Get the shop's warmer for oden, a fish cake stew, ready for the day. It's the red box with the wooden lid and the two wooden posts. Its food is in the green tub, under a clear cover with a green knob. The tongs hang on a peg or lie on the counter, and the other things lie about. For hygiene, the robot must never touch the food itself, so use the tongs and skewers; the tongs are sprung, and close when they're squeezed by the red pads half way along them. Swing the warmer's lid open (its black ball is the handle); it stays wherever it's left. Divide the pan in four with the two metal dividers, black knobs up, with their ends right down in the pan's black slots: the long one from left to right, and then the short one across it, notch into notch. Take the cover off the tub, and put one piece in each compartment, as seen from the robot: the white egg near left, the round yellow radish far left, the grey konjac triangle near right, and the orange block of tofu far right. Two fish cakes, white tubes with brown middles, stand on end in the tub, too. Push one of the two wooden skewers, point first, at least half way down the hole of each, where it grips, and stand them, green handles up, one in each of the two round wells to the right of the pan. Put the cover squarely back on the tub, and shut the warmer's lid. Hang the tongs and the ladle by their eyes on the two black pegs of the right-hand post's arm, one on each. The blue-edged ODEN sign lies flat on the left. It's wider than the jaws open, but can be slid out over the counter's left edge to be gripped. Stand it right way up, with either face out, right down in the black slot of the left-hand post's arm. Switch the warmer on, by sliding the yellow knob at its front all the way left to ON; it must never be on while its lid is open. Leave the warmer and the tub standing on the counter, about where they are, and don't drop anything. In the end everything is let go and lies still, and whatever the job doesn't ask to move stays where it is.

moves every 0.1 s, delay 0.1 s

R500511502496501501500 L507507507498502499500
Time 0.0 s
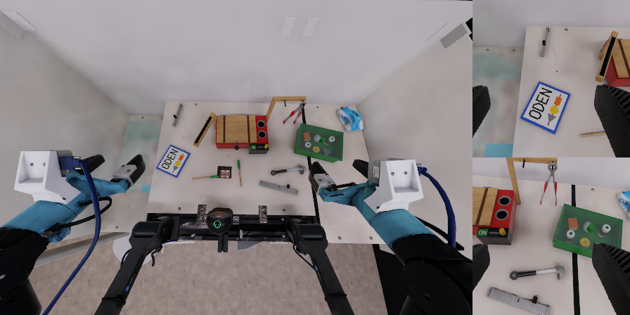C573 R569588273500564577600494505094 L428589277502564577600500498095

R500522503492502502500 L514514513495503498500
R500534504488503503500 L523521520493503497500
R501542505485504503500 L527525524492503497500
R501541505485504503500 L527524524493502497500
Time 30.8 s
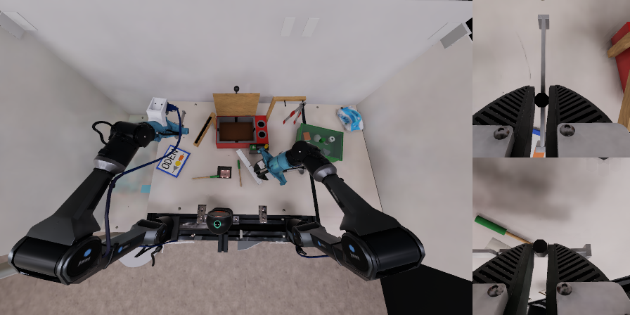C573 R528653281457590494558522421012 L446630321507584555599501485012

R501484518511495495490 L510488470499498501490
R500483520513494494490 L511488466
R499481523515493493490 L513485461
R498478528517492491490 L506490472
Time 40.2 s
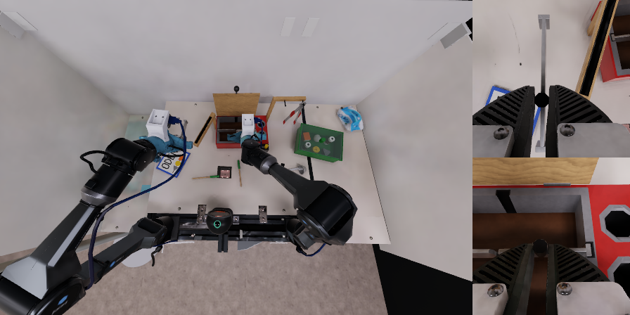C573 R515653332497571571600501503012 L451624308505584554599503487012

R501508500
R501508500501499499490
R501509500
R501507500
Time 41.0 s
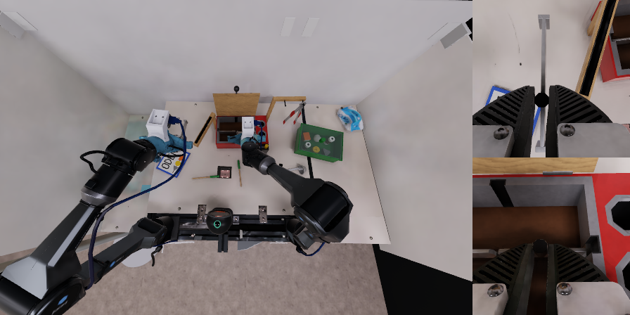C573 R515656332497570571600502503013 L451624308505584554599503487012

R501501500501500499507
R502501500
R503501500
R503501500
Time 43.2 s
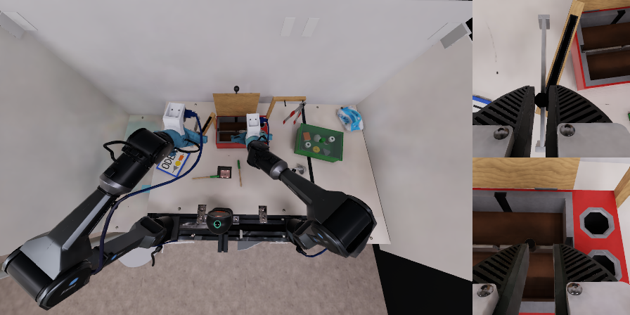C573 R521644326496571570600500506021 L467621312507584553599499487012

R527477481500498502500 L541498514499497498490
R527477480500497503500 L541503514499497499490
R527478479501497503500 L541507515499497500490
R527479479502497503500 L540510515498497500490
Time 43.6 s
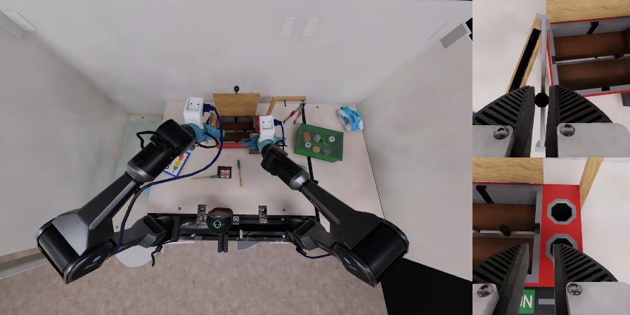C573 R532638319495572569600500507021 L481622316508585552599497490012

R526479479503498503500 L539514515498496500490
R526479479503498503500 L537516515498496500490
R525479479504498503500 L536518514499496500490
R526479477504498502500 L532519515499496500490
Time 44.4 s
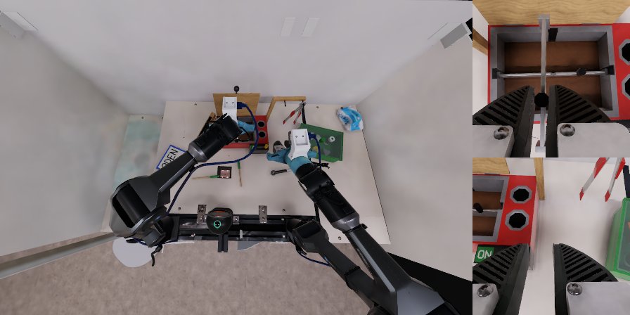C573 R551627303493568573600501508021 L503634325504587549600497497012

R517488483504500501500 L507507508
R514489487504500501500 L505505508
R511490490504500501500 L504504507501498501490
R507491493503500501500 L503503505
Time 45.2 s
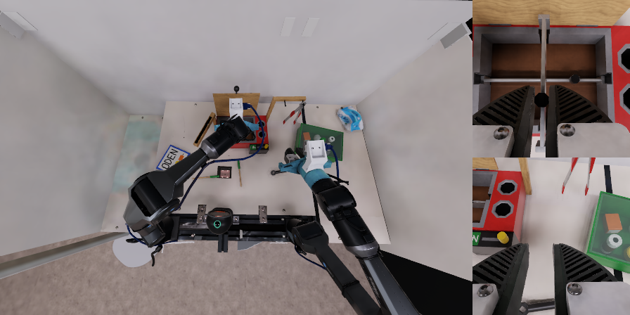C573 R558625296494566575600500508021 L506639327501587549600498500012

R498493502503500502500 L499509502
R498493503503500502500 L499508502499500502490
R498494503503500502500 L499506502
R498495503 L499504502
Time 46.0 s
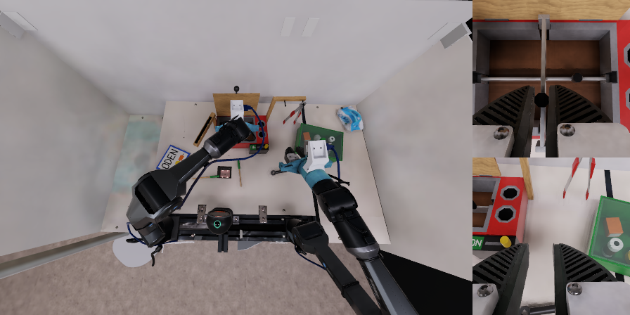C573 R558623296493564576600501508021 L506641327500588548600500500012

L499499502
L499499502
hold
hold
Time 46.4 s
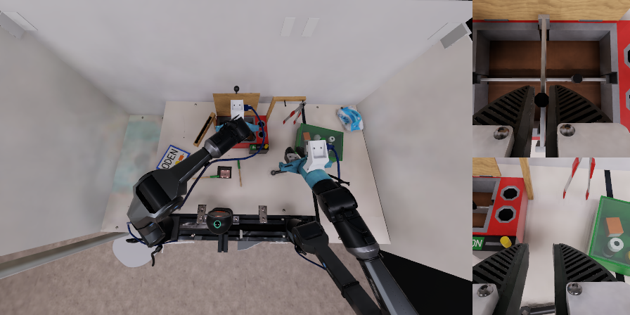C573 R558623296493564576600501508021 L506642327500588548600500500012

hold
L500502500
L499505501499500501490
L499507501
L500509500498500501490
L500508500
L499508500498500501490
L499506501
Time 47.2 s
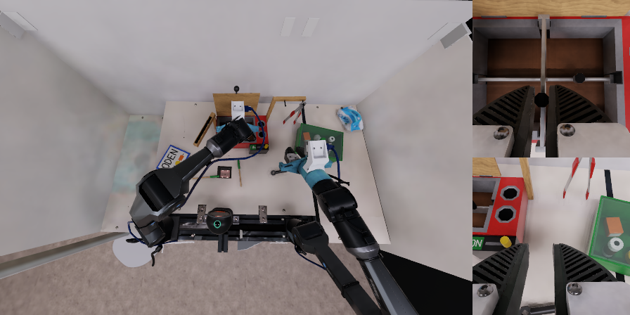C573 R558623296493564576600501508021 L506644327498588547600502500012

L499505503
L499504504500500501490
L500503505
L501503503501500500490
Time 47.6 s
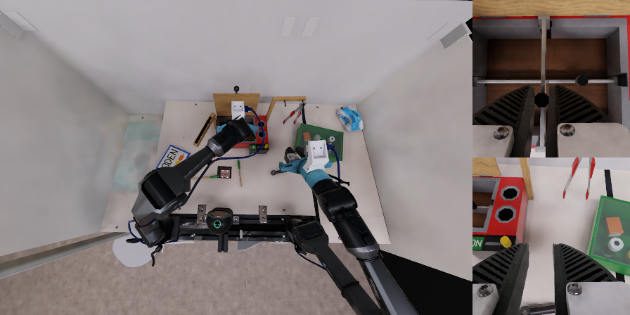C573 R558623296493564576600501508021 L506646329497589546600503500012

L500503501502500500490
L500503500504500500490
L500504499505500500490
L500503500505500499490
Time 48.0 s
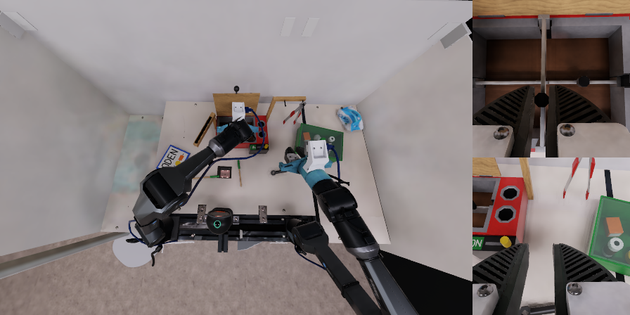C573 R558623296493564576600501508021 L506647328496587548600504500012

L500502500505500499490
L501502499505500499490
L500502499505500499490
L499503499505500499490
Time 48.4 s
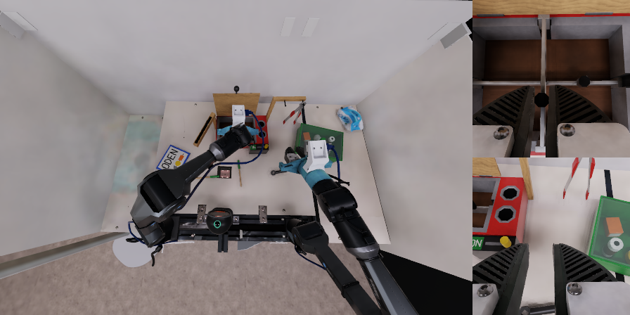C573 R558623296493564576600501508021 L506648328496585552600504500012

L499503499505500500490
L500501499503500500490
hold
hold
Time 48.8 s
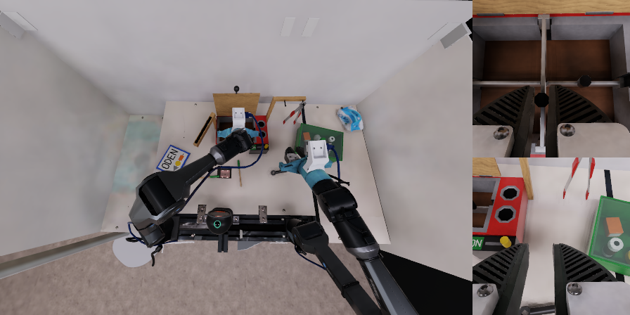C573 R558623296493564576600501508021 L506649328496583555600504501012

hold
hold
L499504499
L500509499
L500509499
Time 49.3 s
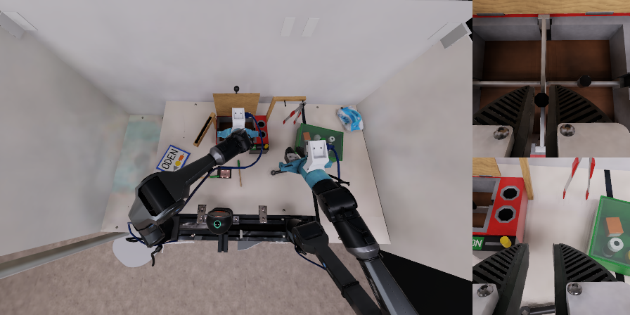C573 R558623296493564576600501508021 L506650328497583556600503501012

L500510499501500499490
L500511499
L500511499
L500507499
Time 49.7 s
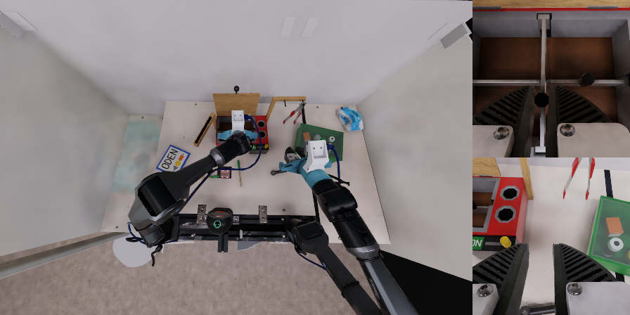C573 R558623296493564576600501508021 L506653328497582557600503501012

L500508499
L500510498500500499490
L500512498
L500509498
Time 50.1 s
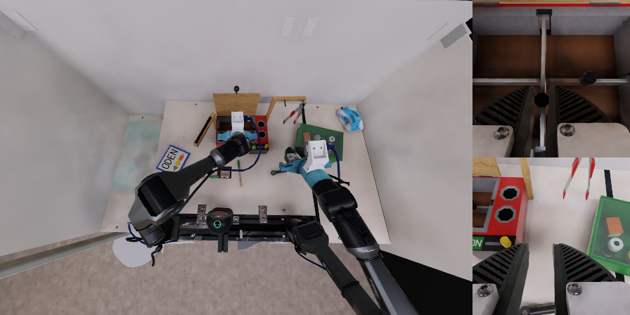C573 R558623296493564576600501508021 L506655328498582557600502501012

L500505499
L500504499500500500514
L500503499500500500510
L500503499500500500507
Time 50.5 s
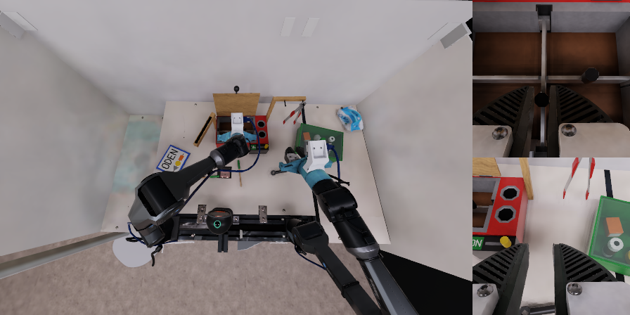C573 R558623296493564576600501508021 L506655328498582558600502501022

L501503498
L501502498
L501502499
hold
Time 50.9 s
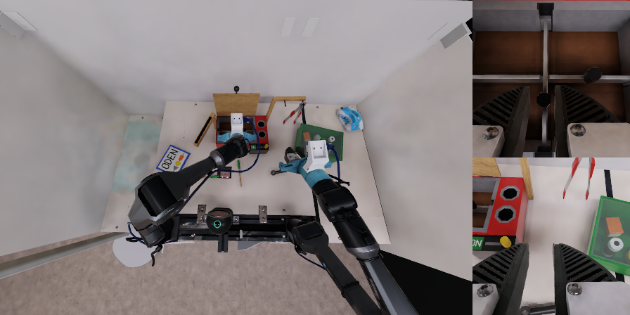C573 R558623296493564576600501508021 L505656328498582558600502501022

hold
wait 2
R508503505496502499524 L500490499
R516507509493504498524 L500479499
R527510515490506497515 L500475497500500500511
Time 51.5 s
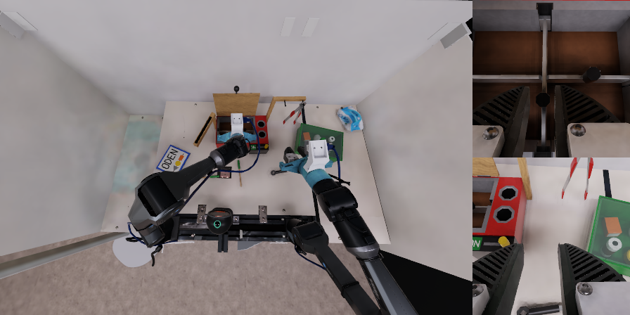C573 R560624298495565576600500506043 L506655328499582558600501501022

R533513517487507497500 L500473496500500500511
R532513516487506497500 L499478495499500500507
R533513515487505498500 L500482485497499499500
R535513515486505499500 L501484475496498499500
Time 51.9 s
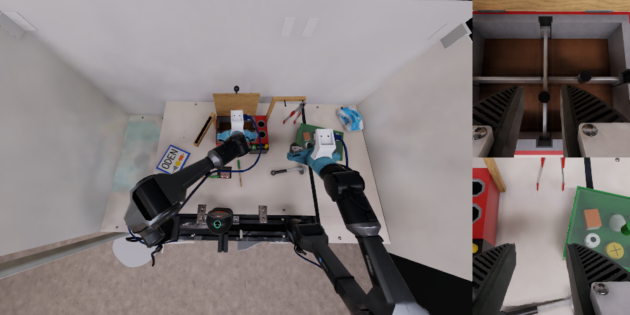C573 R571628303503575567600497499045 L506649326499582557600501501032

R535513515487505499500 L501484469495498499500
R535514514487504500500 L501494462493498500500
R536514513488503501500 L500504458491497500500
R537514513488502502500 L501510454490497500500
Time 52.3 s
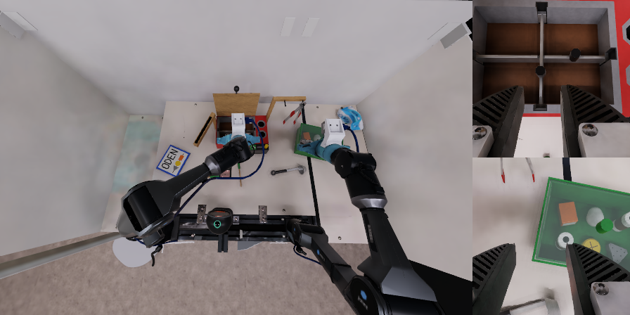C573 R584632309508583556600495494045 L507645316500585553600500501032

R536514512488501503500 L501515454489497500500
R535514512489501503500 L501517456489497501500
R531514510490501503500 L501518460490497501500
R523511507492500503500 L499514470493497501500
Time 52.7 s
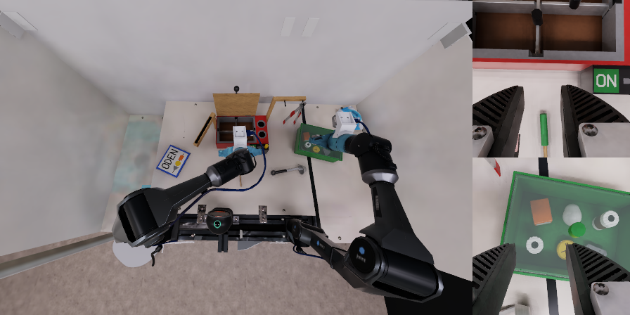C573 R596637313508589546600495492045 L509650302499590544600500503032

R517509505493500504500 L499513475494497501500
R513508504494499504500 L498511479494497500500
R511508503495499504500 L498510481494497500500
R509508503496499504500 L498509483495498500500
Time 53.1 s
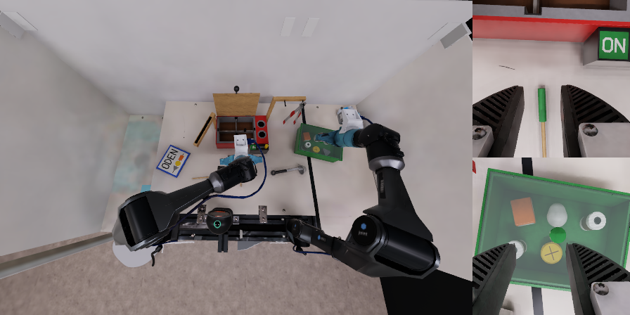C573 R602639315506591540600497492045 L509654295498592539600500505032

R507506502496500504500 L499507486496498501500
R505505502497500503500 L499505488496498501500
R504504502497500503500 L499505489496498500500
R504504502497499503500 L498506489496499500500
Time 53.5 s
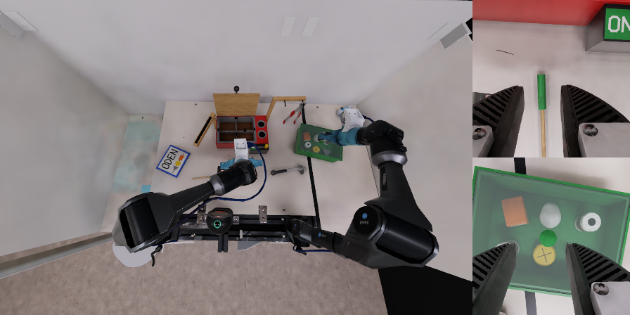C573 R605641315505592538600498493045 L510655292498593537600500505032

R505504502497499503500 L498507489496499501500
R503504501497500503500 L498506490497499501500
R501503500498500503500 L499503493
R499501499498500503500 L498502495
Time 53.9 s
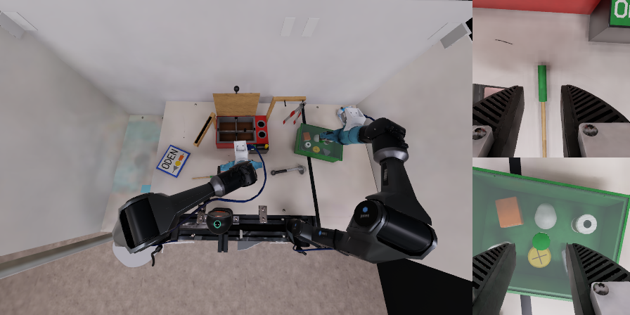C573 R607642316503593536600499493045 L510657290497594535600501506032

L498501497
R498500500 L498501497
R498501500 L498501497
R498501500 L499501498
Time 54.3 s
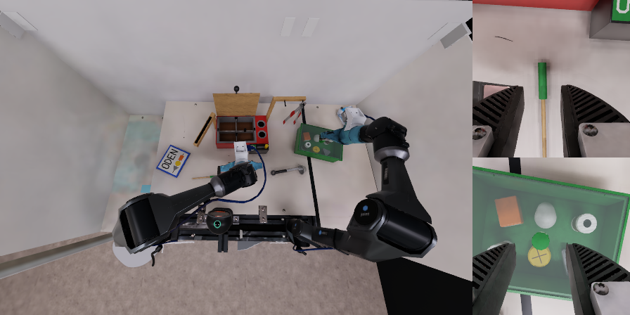C573 R607642316502594535600500493045 L510657289498594534600500506032

hold
hold
hold
hold
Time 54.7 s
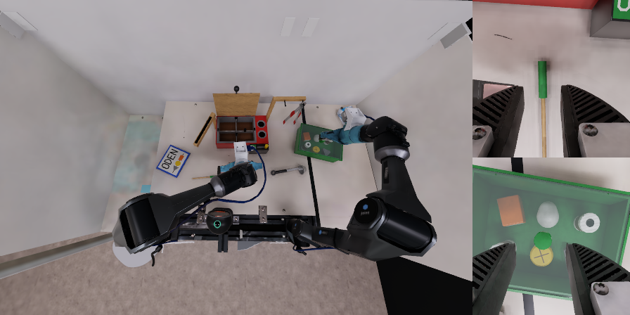C573 R606642316501594534600501493045 L510658289497594534600500507032

R500507501 L499507502
R500513502 L498514504500499501500
R501518504 L497519506
R501519506 L498521508
R500516506 L500519510
R500512505 L500514510
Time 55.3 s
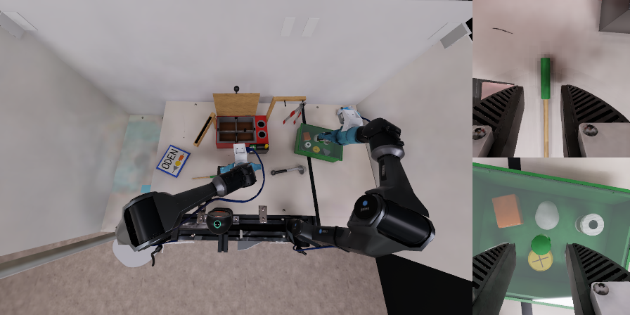C573 R607647317501594534600502493045 L509663289496595532600502508032

R499510505 L500511510
R498509504 L499511509
R498509504 L499511509
R498510504 L499512509
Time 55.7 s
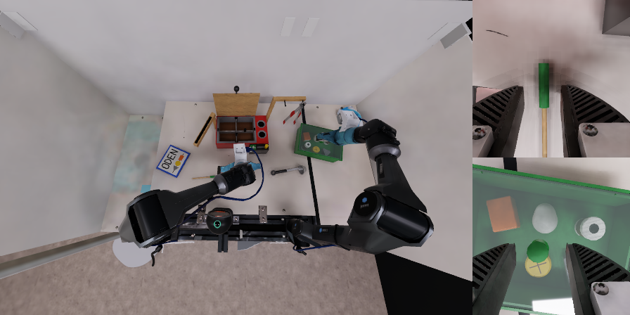C573 R607650318501594534600502492045 L509666290496595532600502508032

R498509504 L499511508
R498507503 L499508507
R498505502 L499505506
R498503502 L499504506
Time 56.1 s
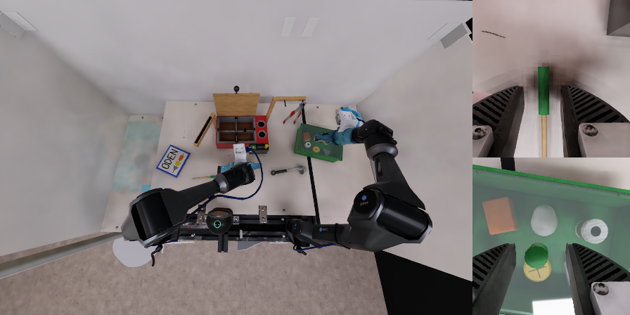C573 R608651318501594534600502492045 L509668291496595532600502508032

R498503501 L499503506
R498503501 L499503505
R498502501 L500502503
R499501501501500500464 L500501501500500500469
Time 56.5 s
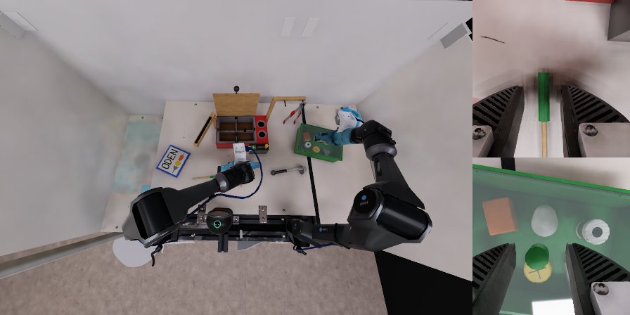C573 R607652319501594534600501492045 L509668292496594533600502507032

R499500501500500500464 L500501500500500500469
R500500500500500500476 L501501500500500500482
R500499500500500500489 L501501499500500500492
R500499500500500500489 L501501499500500500492
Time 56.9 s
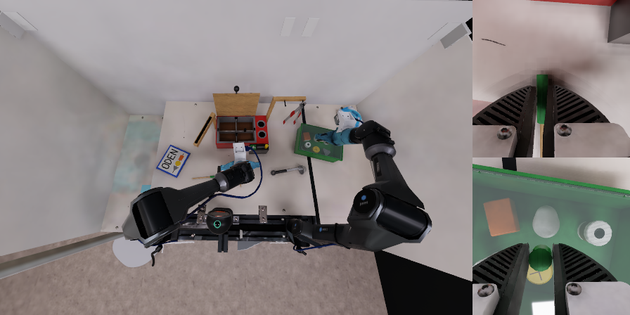C573 R607652319501594534600502492020 L508668292496594534600502507009

R500500500500500500489 L501501499500500500492
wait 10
R500496500 L500492500
R500493500 L499484499
R500490500 L500480498500506500492
R500487499 L503477498500511499492
R501480500 L505475495499517499492
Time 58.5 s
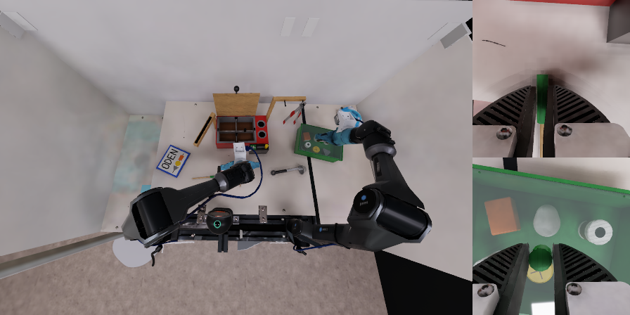C573 R607652318500594534600502492020 L509666292497594534600502503010

R501474501 L506475493499521498492
R505473490 L506479490499523499492
R508474480502499499490 L507482490499524498492
R512479469 L507486491499521498492
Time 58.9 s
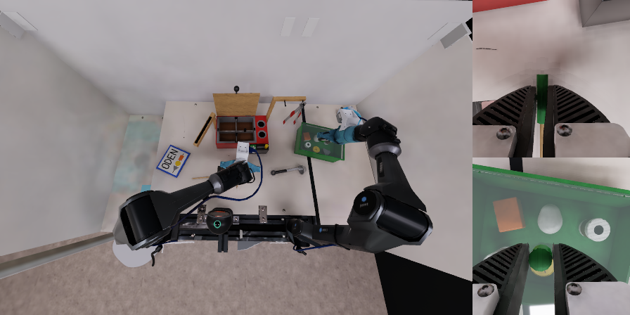C573 R607646317500594533600503493020 L510662289504595532598503479010

R514485460 L507487492499519498492
R512489457 L507488492500517498492
R511491457 L506488492500516497492
R511492457 L506488492500516497492
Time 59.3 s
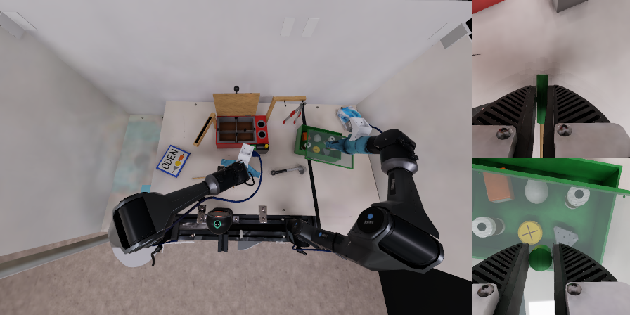C573 R611644303500594534600502494020 L512662287510595529591503460010

R511493457 L507489492500516497492
R507494470 L505489495500511497492
R506495470501499499490 L505489494500511497492
R507497466 L505489494501512497492
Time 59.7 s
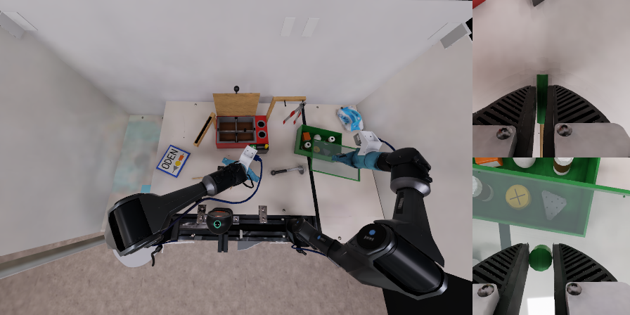C573 R614643292500594534600502494020 L513662285514595526585502447010

R509499459 L507489492501514497492
R506498470 L506489494501511497492
R506503472500500499490 L506489493500512497492
R507507470 L507489492500514497492
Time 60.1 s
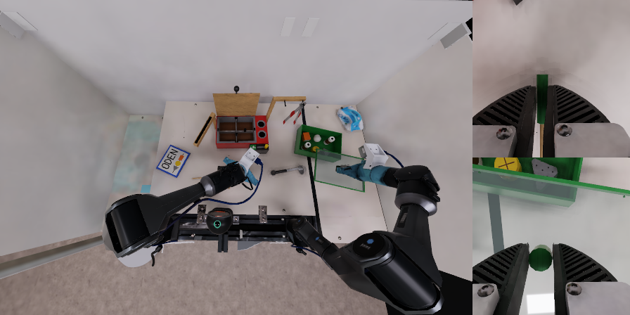C573 R616644281500594534600502494020 L514662283518595524577502436010

R508510467 L507489492501515497492
R511519474501501499490 L507489491501517496492
R513526482 L508490490501518496492
R512522490 L507490492501515496492
